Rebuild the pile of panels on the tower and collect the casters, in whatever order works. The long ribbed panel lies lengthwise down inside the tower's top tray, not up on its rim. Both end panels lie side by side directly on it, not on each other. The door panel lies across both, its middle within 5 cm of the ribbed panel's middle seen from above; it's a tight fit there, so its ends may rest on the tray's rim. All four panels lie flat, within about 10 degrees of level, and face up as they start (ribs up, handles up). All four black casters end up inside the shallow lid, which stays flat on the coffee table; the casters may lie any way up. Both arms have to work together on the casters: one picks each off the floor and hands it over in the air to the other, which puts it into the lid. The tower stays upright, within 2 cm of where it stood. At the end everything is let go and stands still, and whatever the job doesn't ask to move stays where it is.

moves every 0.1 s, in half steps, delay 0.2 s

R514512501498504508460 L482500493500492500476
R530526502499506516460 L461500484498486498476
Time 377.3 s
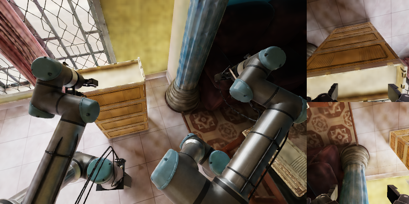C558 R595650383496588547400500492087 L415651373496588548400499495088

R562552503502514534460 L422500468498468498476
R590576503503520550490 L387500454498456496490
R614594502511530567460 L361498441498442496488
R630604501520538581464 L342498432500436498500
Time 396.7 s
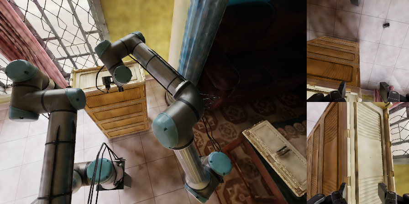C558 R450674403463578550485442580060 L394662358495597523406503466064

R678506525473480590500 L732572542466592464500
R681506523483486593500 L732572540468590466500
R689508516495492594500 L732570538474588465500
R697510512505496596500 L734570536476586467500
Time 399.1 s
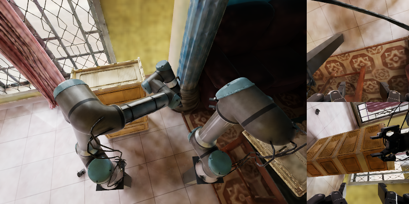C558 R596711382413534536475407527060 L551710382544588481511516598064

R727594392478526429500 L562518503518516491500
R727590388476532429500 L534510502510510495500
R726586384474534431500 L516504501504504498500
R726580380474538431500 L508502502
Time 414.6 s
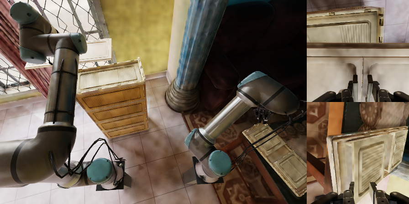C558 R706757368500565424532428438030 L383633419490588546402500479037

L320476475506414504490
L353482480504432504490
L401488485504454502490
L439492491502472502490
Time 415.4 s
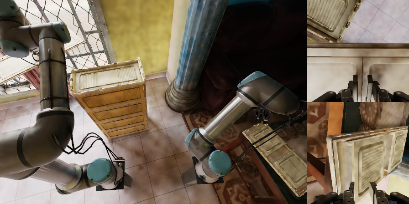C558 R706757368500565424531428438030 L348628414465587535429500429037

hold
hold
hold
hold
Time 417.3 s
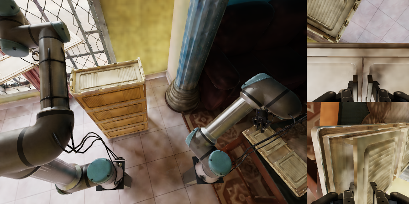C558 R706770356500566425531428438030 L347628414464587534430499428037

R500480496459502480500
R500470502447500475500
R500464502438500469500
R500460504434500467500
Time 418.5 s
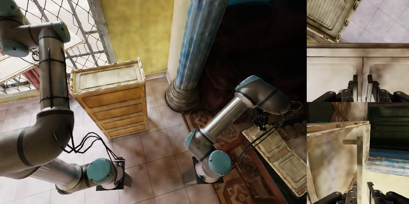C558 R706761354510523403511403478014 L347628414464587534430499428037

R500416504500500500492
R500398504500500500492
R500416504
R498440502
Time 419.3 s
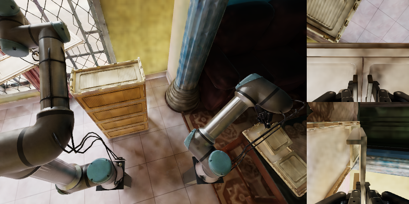C558 R706747354510522403511403479009 L347628414464587534430499428037

R498496502
hold
hold
hold
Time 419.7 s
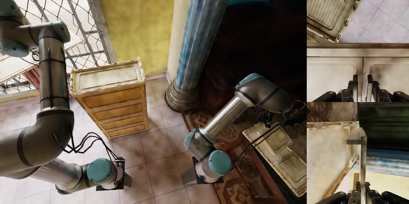C558 R706746354510522403511403479009 L347628414464587534430499428037

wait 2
R486494509
R471486516
R432468534500496500492
R400452549498494500492
R361434567498488500492
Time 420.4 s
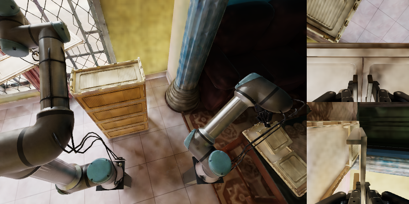C558 R704746355510522403511403479009 L347628414464587534430499428037

R334420579498486498492
R316410586498480498492
R304406588498478498492
R298402588498472498492
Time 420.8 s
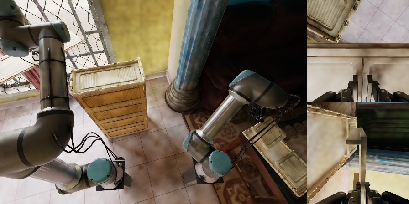C558 R689739363514522403512403480009 L347628414464587534430499428037

R296402587500468500492
R294400585500462500492
R292400583500456500492
R292398579500450500492
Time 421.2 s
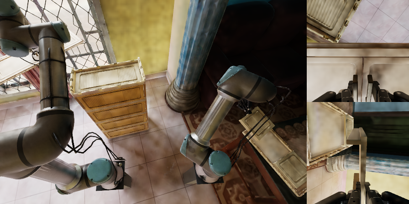C558 R666727374525521406514403482009 L347628414464587534430499428037

R292398577500446500492
R292398575500438500492
R289398573502434500492
R289400571502428502492
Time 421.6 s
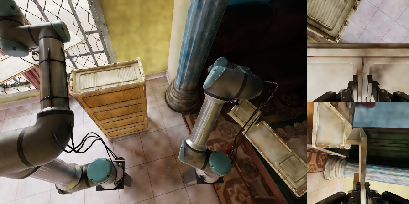C558 R637713385546521414518403485009 L347628414464587534430499428037

R289400569502424502492
R287400565502418502492
R287400563502416502492
R285400561502412504492
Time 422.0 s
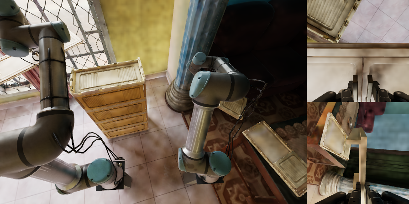C558 R615703393567522429522403490009 L347628414464587534430499428037

R283402561502410504492
R279402559502410504492
R277404558500408504492
R275406556500408504492
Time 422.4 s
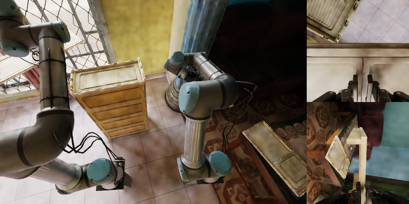C558 R586690402589524462526403499009 L347628414464587534430499428037

R272408552500408504492
R270412548500410504492
R268414546500412502492
R266416542500416500492
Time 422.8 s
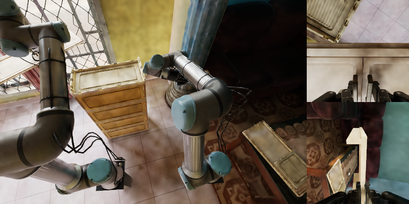C558 R559679409596526498526404509009 L347628414464587534430499428037

R264416538500418498492
R261420532502422496492
R259422528504424496492
R257426523506428496492
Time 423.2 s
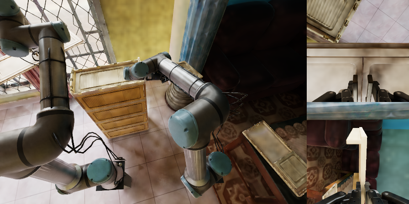C558 R535670413592527527523404517009 L347628414464587534430499428037

R257432519508432498492
R254440513508438498492
R254446507510440497492
R252454499508444496492
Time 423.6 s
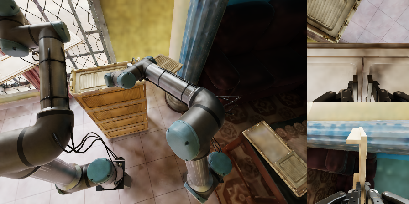C558 R506662416580525555516403521009 L347628414464587534430499428037

R251462491506446496492
R251472483504448494492
R250480477502448494492
R252490469502450496492
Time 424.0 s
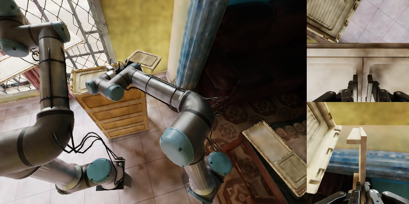C558 R476656417565522573509403521009 L347628414464587534430499428037

R252500463502450500492
R255512455500448502492
R255524449500446506492
R271536448498442504492
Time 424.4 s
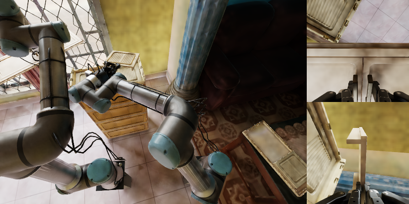C558 R446654414548521585503403522009 L347628414464587534430499428037

R285544449498442502492
R326542457498448498492
R360538465498456496492
R407528477498470496492
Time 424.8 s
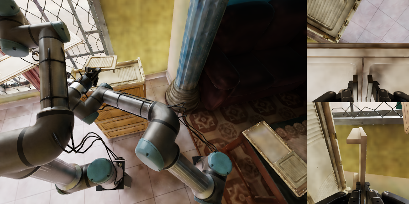C558 R415658407524523594499403524009 L347628414464587534430499428037

R443518487500480496492
R470510494500490498492
R486506497
R492504498
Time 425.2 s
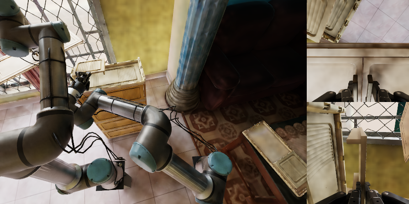C558 R405661405513523596495403524009 L347628414464587534430499428037

R496504500
R498504500
hold
hold
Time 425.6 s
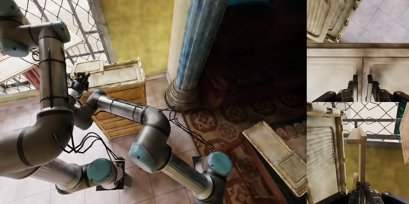C558 R403661404511523597494403524009 L347628414464587534430499428037

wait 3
R500518500
R500538500
R500564500
R500584500500498498492
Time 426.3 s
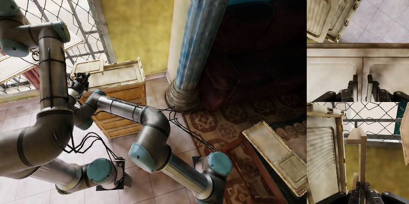C558 R403662404511523597494403524008 L347628414464587534430499428037

R500582500
R500576500
R500556498500498500514
R500536498500500500514
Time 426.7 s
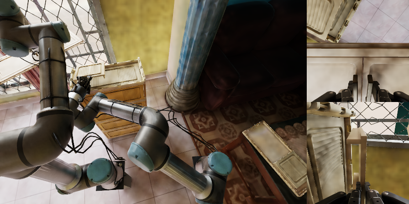C558 R403671404511523597494403524008 L347628414464587534430499428037

R500522500500500500514
R500512500500500500514
R502520496494500498509
R502530494488500497500
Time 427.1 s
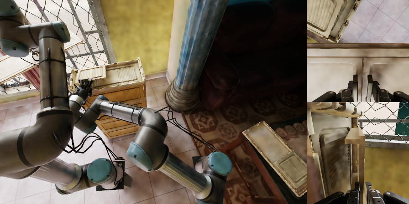C558 R403676404511523597494403523018 L347628414464587534430499428037

R502538492472500491500
R502536492457500490500
R504536494445500487500
R506534498435500485500
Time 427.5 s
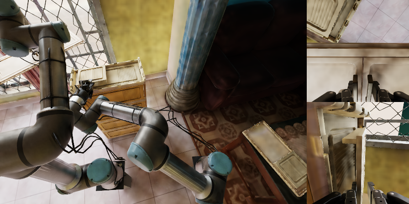C558 R403679404511528595492404529022 L347628414464587534430499428037

R505518484439500485500
R502500470447502487500
R499468450464502492500
R495440436478502495500
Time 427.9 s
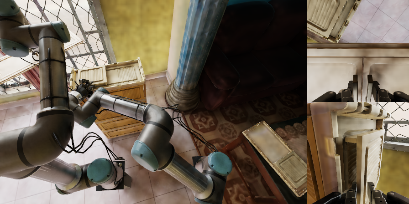C558 R402684403513549586486415550022 L347628414464587534430499428037

R495426438488502497500
R491420440494500498500
R494436458
R497454474
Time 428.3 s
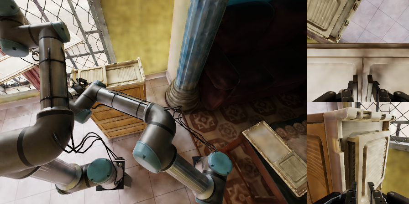C558 R402679397515559580484422560022 L347628414464587534430499428037

R499472484
R500482492
R500488496
R500490498
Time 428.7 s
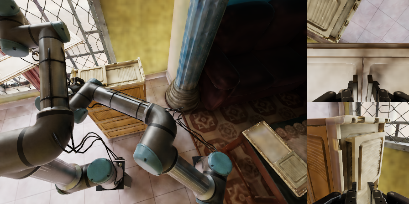C558 R401674393516559579484423561022 L347628414464587534430499428037

R500492498
R500494500
hold
hold
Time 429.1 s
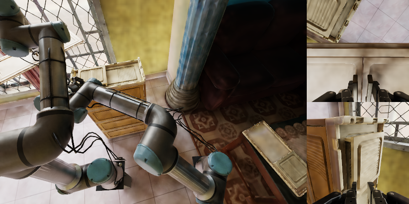C558 R401673392516559579484423561022 L347628414464587534430499428037

hold
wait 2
R522508499494502496508
R542512496488504493508
R592522489473510485508
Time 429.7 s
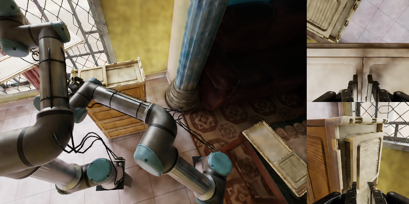C558 R401672392515559579484423561022 L347628414464587534430499428037

R635530483461516478508
R683540475451524475500
R717546467443532473500
R738550462441538473500
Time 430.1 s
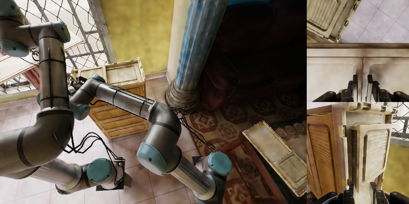C558 R410674391521565573482430569030 L347628414464587534430499428037

R750552459439542473500
R756556457436542471500
R758556457436544471500
R758558455436544471500
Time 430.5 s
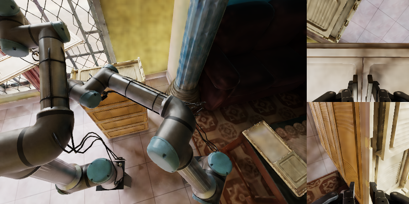C558 R437680387538577551486450586030 L347628414464587534430499428037

R758560455437546473500
R756560455439548473500
R756560455439548473500
R754560455439550473500
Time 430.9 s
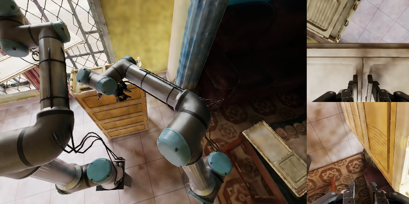C558 R472688382556581517501479598030 L347628414464587534430499428037

R754560453439552473500
R752562453441554475500
R752562453445556475500
R750562453447558475500
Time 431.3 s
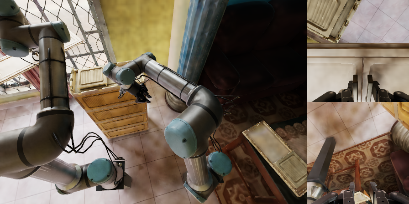C558 R499695378564576488518500598030 L347628414464587534430499428037

R750562451451558475500
R750562451453558474500
R748562451457558474500
R748562449461556474500
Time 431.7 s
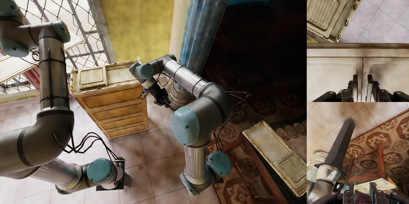C558 R529702373565563457542518589030 L347628414464587534430499428037

R748562449465554474500
R746564447469550474500
R746566445473546475500
R746568445479542477500
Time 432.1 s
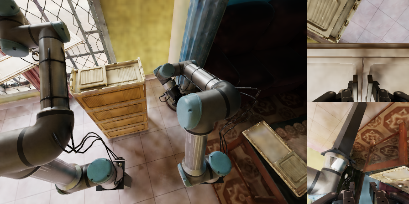C558 R559710368558547433563526573030 L347628414464587534430499428037

R745568443485540477500
R743570441491536476500
R743570439495534474500
R743570437501532472500
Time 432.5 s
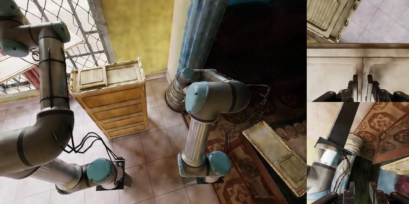C558 R589718362548535420578525557030 L347628414464587534430499428037

R743572435506530470500
R743572433512528467500
R743572431518528463500
R741572430522530457500
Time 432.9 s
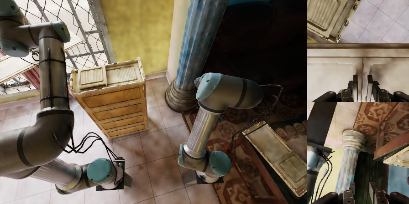C558 R619726355540530414587515546030 L347628414464587534430499428037

R740572426525530451500
R740570424531534442500
R740570420535536436500
R738568418540540426500
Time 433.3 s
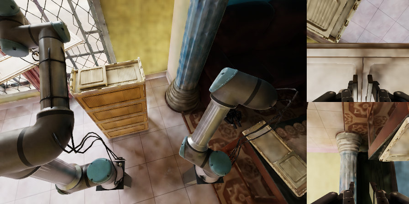C558 R648735348535532412593496535030 L347628414464587534430499428037

R738568414544542418500
R730566412549546409500
R724564412551550405500
R710560415553552401500
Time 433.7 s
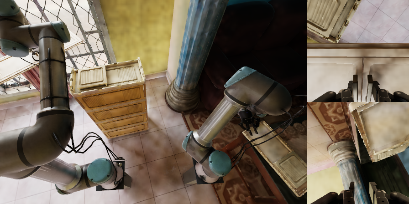C558 R677743339531537412592463517030 L347628414464587534430499428037

R700556418555552399500
R686554420555552399500
R674552423555552401500
R645544434548544413500
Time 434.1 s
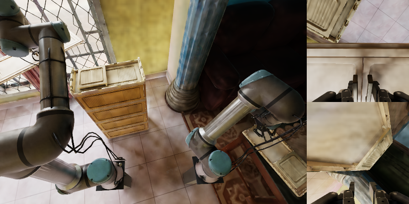C558 R703751329529544415570429487030 L347628414464587534430499428037

R617538446542538428500
R578526462529526450500
R547518476518516469500
R525510487509508484500
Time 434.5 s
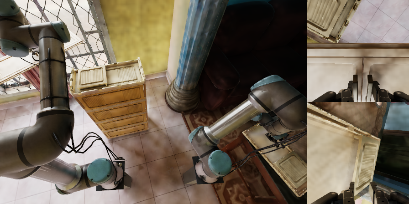C558 R721756321531551420535415460030 L347628414464587534430499428037

R512506491504504492500
R506504496
R502504496
hold
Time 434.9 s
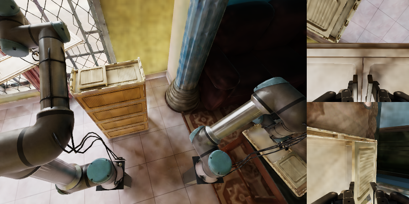C558 R726757319532552421524415454030 L347628414464587534430499428037

hold
hold
hold
hold
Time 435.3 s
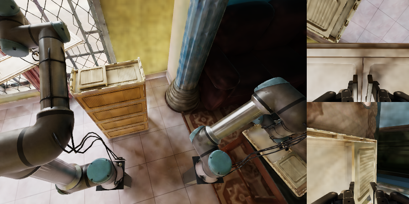C558 R726758319532552421524415454030 L347628414464587534430499428037

hold
R503516488
R511530475
R516546461
R521558449
R523556445
R523552443
R523542443
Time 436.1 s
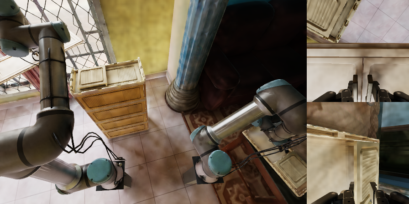C558 R728763315532552421524415454030 L347628414464587534430499428037

R523536445
R516524459
R511516473
R507508486
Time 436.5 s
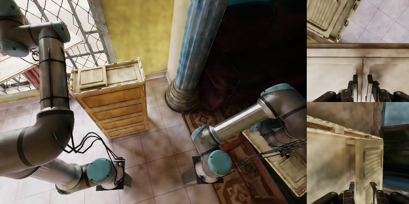C558 R731768308532552421524415454030 L347628414464587534430499428037

R504504494
R504494496492498494500
R504484498481498489500
R502468498465498482500
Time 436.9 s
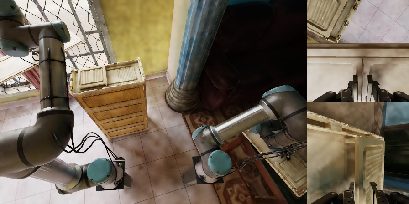C558 R732769305532552421524415454030 L347628414464587534430499428037

R502456500453498476500
R502446498455500476500
R502440498461500478500
R502452500473500485470
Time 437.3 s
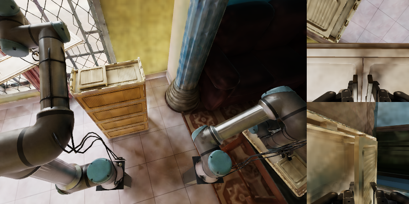C558 R732766304536537414517407467030 L347628414464587534430499428037

R500466502484500491470
R500480502490500495470
R500490502
R500468504498500498481
